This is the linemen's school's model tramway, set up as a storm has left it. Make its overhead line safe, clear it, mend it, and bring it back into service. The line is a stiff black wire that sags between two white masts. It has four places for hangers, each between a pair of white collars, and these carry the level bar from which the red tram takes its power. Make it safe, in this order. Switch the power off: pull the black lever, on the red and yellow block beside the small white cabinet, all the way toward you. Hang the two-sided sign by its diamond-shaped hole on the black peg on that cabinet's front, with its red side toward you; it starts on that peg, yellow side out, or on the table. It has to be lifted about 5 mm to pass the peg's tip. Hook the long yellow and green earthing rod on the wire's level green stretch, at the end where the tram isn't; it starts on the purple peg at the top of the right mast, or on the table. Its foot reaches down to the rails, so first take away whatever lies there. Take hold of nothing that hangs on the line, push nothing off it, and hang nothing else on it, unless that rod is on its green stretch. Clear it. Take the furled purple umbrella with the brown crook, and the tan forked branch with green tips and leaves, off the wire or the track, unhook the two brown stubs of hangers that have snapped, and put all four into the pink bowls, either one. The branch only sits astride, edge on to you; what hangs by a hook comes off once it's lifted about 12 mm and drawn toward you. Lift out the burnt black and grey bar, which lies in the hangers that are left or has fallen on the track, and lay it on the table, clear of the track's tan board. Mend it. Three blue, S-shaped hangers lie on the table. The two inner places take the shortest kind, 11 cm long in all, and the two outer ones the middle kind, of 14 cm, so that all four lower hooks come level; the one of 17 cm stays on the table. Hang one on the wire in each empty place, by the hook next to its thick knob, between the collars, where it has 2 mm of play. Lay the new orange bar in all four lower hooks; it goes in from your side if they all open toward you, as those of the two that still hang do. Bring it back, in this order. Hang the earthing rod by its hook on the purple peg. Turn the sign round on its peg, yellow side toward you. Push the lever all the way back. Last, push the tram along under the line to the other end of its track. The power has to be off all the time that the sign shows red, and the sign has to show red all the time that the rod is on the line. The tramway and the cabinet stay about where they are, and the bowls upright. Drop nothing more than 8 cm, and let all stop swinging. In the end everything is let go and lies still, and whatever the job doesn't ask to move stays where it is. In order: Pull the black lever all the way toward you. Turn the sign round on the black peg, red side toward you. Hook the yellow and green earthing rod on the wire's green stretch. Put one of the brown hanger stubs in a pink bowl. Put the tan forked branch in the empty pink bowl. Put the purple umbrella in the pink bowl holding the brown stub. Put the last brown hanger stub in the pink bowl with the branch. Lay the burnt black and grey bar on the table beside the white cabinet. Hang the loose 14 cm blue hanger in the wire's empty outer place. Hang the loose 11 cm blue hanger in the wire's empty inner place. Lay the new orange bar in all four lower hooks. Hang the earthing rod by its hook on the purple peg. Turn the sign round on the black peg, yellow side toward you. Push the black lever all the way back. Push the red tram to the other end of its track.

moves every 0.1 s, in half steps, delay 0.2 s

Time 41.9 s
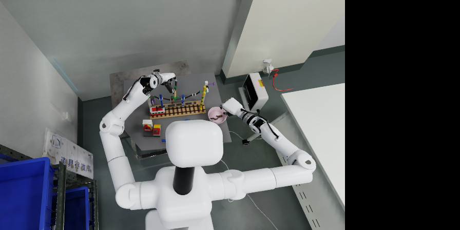C561 R569753396456589514446462575023e627701297 L495711410553584488518503598011e424690340

L403444515507496529494
L389458514505494530494
L385470512505494530494
L389492511506496527494
L399506510507496526494
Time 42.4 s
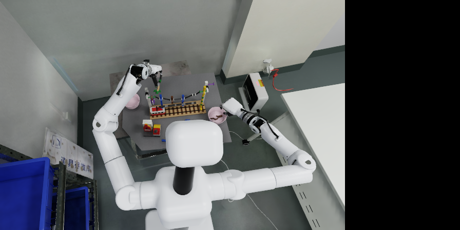C561 R569753396456589514446462575023e627701297 L472700412529595491515505599011e421677336

L410530511507496523494
L419544511506496522494
L426568513507496520494
L433582515509496519494
L438602518509494519494e465562494
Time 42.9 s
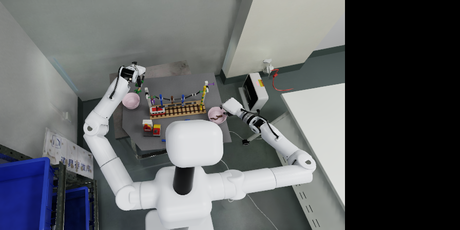C561 R569753396456589514446462575023e627701297 L448707416508600498510502599011e413678332

L444610521510494518494e471570494
L454618517511496515494
L454616517512494516494
L458610516511494515494
L464604514511494515494
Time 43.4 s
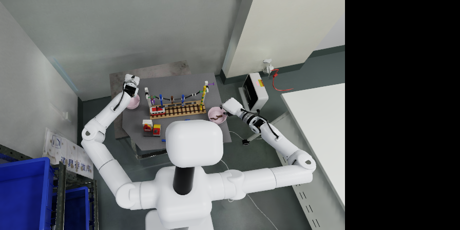C561 R569753396456589514446462575023e627701297 L433733421491599509505491600011e405692330

L478590506507496510494
L497582500
L503558500
L500542500
L500518503
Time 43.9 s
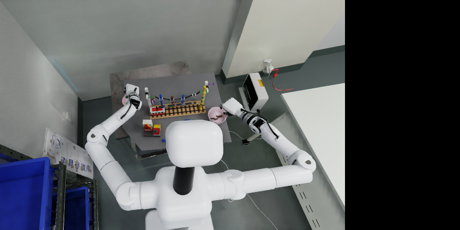C561 R569753396456589514446462575023e627701297 L427756424482597515503486599011e404705329

L500504503
L500496503
L500496503
L500496503
L500496503
hold
R473494500509496495515 L500498500500500500521
R448488499516494488515 L500496500500500500521
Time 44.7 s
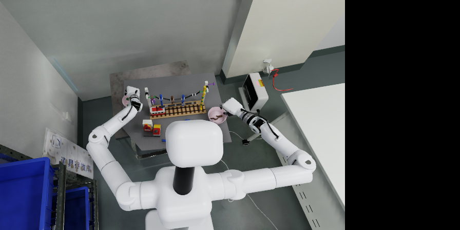C561 R569753396456589514446462575023e627701297 L427760424482597514503486599011e405707329

R404480495528488480507 L503476500500500500511
R376474496537482475500 L503456497
R354470494539478478500 L504448499
R352468494541480477500 L503454500
R350466492539480478500 L501474499
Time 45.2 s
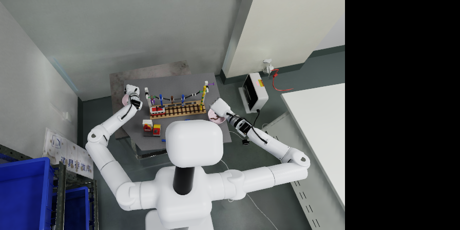C561 R550750396473591532432458561035e625708303 L428755423482597514502486599021e404705330

R345462492539478478500e427598587 L501490499
R345460495541478477500e412594587
R342470489538476479500
R343464490539476478500
R350460495541478477500
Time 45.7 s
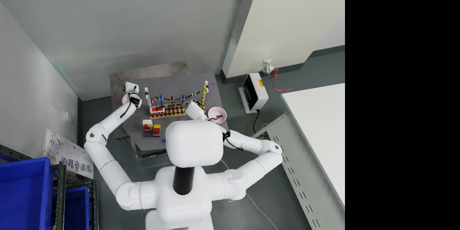C561 R516743395489579561413463533035e609728322 L428750424482597515502485599021e404702330

R351460496542478475500
R356460498542480475500e383522562
R367464501538480477500e394512550
R375476502535480476500
R402480513534484478500
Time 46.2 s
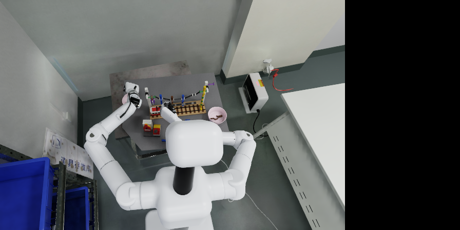C561 R482736395494553585402480505035e584736340 L428750423482597514502486599021e404702330

R422482521529486482500
R454492530519490488500
R475500536509496495500
R490502522
R493500504
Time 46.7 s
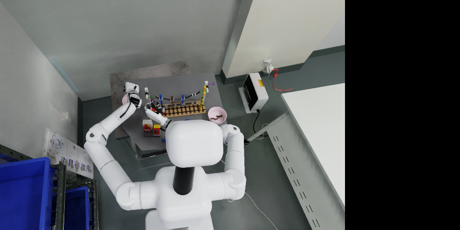C561 R463734400491533594400498491035e570733347 L428750423482597514502486599021e404702330

R496498498
hold
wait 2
R497502508
R496506517
R498506518
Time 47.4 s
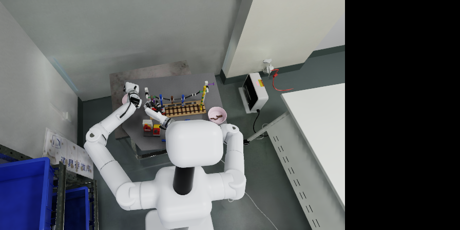C561 R462734402491533594400498491035e569732347 L428750423482597514502486599021e404702330

R498506518
R497504511501500501495
R498500504500500500495
R499502499500500500465
R499502499500500500467
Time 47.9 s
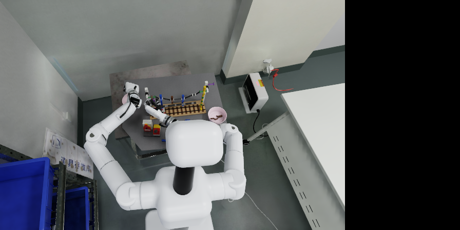C561 R462735406491532594400498491035e568732347 L428750423482597514502486599021e404702330

R499502499500500500483
R500502500500500500483
R500502500500500500483
hold
R500488500
R500474500
R502476487
R504486472
